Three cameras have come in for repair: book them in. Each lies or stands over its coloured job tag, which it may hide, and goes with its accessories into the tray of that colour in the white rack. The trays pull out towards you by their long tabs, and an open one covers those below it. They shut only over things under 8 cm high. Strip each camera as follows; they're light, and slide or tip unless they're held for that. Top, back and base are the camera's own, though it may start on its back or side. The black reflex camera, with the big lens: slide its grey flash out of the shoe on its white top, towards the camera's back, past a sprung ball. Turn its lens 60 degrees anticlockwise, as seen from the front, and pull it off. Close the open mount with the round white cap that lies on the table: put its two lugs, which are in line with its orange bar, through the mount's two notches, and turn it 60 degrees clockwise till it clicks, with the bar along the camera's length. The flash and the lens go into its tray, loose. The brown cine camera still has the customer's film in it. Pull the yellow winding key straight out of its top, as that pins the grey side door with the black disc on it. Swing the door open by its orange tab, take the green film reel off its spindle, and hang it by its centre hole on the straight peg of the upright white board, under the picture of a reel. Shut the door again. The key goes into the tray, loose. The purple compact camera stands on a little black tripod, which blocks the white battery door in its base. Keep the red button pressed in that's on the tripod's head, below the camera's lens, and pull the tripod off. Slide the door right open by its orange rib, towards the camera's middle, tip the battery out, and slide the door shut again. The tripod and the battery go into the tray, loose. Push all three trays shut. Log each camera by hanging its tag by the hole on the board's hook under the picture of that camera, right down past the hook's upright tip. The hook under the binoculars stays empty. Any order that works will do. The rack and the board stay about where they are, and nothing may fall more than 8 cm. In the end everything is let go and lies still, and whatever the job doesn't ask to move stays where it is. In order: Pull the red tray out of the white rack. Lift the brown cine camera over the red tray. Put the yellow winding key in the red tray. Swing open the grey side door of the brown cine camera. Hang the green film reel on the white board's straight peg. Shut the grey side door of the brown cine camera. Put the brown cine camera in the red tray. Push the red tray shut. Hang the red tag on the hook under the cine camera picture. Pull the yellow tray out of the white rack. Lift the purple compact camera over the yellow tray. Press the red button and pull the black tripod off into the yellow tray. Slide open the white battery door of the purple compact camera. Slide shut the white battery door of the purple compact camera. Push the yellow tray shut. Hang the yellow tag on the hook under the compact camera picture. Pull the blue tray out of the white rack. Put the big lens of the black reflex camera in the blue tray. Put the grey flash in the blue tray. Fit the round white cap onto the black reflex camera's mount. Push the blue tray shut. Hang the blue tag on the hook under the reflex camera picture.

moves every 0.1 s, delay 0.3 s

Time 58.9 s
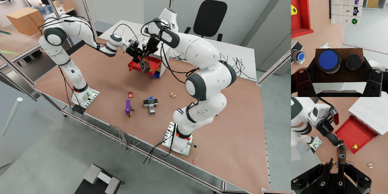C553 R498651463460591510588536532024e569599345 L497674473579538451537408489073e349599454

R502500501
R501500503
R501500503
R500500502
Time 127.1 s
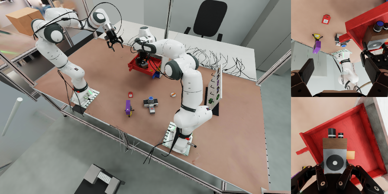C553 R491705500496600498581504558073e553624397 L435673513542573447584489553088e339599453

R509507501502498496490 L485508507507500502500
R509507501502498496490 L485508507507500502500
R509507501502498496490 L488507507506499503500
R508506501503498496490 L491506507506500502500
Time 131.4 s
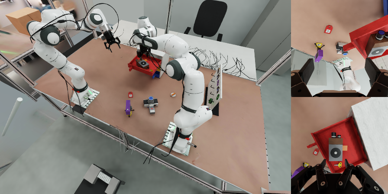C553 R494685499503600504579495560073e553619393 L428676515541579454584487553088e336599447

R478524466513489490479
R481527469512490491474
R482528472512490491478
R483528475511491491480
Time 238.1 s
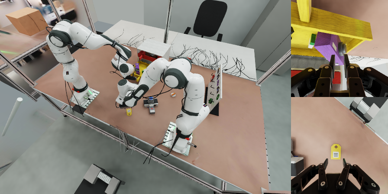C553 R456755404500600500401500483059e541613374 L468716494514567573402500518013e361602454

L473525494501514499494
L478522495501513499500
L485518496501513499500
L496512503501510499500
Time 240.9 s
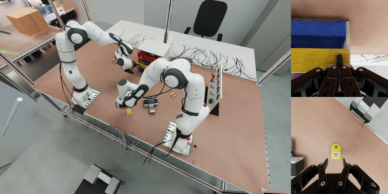C553 R456755404500600500401500483059e541613374 L475733534535564568411501546000e373609472

L517504519
L517504518
L516504518
L516503519
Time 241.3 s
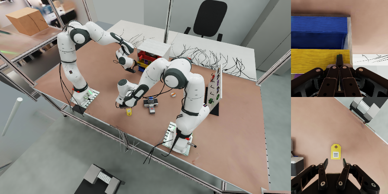C553 R456755404500600500401500483059e541613374 L478733539535564568411501546000e375611474

L517503519
L517503520
L516503517
L514503515
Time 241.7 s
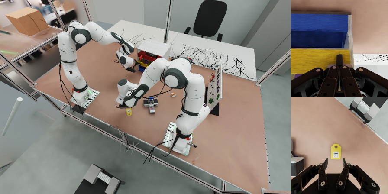C553 R456755404500600500401500483059e541613374 L479733540535564568411501546000e376611475

L513503513
L512503511
L512503511
L512503511
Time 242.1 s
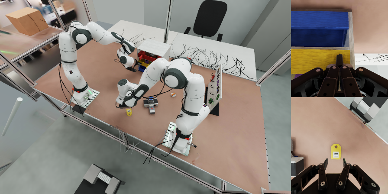C553 R456755404500600500401500483059e541613374 L480733542536564568411501546000e377612476

L511503510
L509502509
L507500510
L507500510
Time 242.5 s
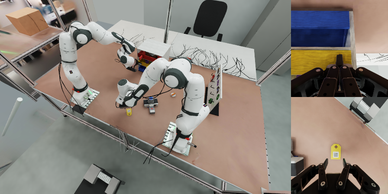C553 R456755404500600500401500483059e541613374 L481734543536565567412500547000e377613477

L507499510
L506499510
L506499510
L506499510
L506499510
L506499510
L506499510
R501511500 L500496499
R501521500500501500500 L495493490
R502525500 L493492485
R502525502 L489490479
R503521503 L486488475
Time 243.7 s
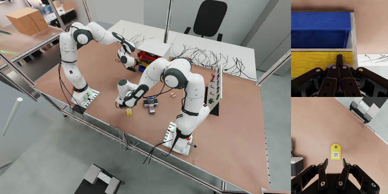C553 R456756404500600500401500483059e541613375 L481734542536565567412500548000e378613477

R502515504502503499500 L482488474
R500510504502503499500 L479488475
R500507504503502499500 L478489477
R499506504503502499500 L479490479501497500500
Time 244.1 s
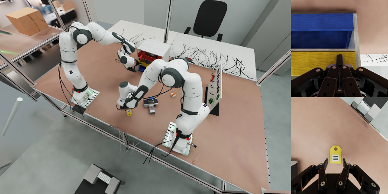C553 R457763403499600498402499482059e539616378 L482734540537565566413500549000e377613476

R499505504503502499500 L480491482501497500500
R499507504503502499500 L482492485501496499500
R499508504503502499500 L483493487501496499500
R499508504503502499500 L484494489501496499500
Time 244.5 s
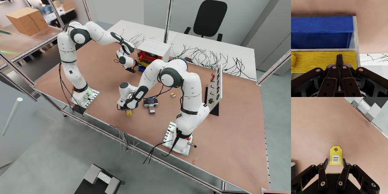C553 R457765403499600497401499483059e538617379 L480732536538565566414500550000e375611474

R499508503503502499500 L485495489501496499500
R499506503503501499500 L486495489501496499500
R499504504503501499500 L486495489501496499500
R499502504503502499500 L487495489500496499500
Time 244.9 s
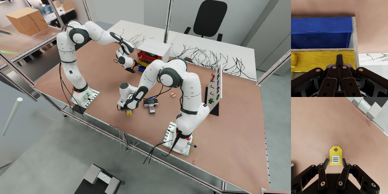C553 R457766403499600498401499483059e537618380 L479731535538565566414500551000e374610473

R499502504503502499500 L489496492
R499502504503502499500 L493498496
R500502504503502499500 L496500500
R499501502 L500502501
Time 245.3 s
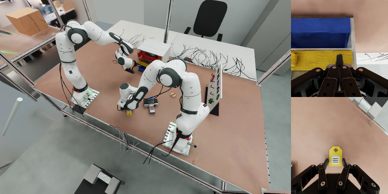C553 R457767403499600498401498483059e537618380 L477730532537564567412500548000e372609472

L502504502
L502504502
L503504502
L503504502
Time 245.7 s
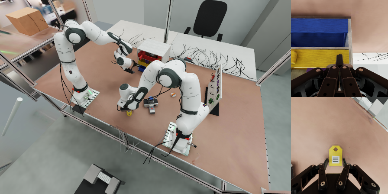C553 R457767404500600500401500485059e536619380 L475729532536564568412500547000e371608470

L503504502
L503504502
L503503502
L503502502
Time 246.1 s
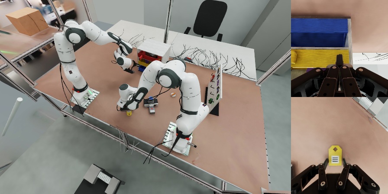C553 R456767404500600500401500485059e536619379 L475729532536564568412500547000e371608470

L503501502
L503500502
L502499501
hold
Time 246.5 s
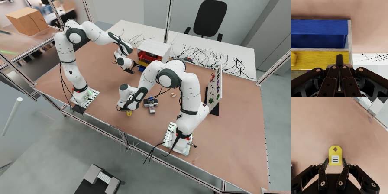C553 R456767404500600500401500485059e536619379 L475730532536564568412500547000e371608471

hold
hold
R501500500499499500460
R501500500499499500460
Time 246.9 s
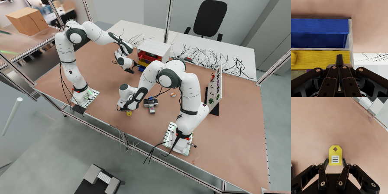C553 R456767404500600500401500485059e536619379 L476730533536564568412500547000e372608471

R501500500499499500460
R500500500500500500460
R500500500500500500460
R500500500500500500460
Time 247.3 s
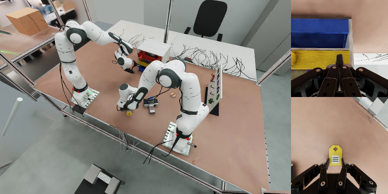C553 R457767405500600501401500485047e536618379 L476730533536564568412501547000e372608471

hold
R500495500
R500489500
R500472500
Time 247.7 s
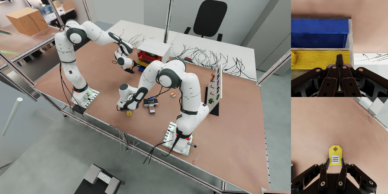C553 R457767405500600501401500485047e536618379 L476730533536564568412500547000e372608471

R501455500
R503458500
R505466498
R507480496
R508490493
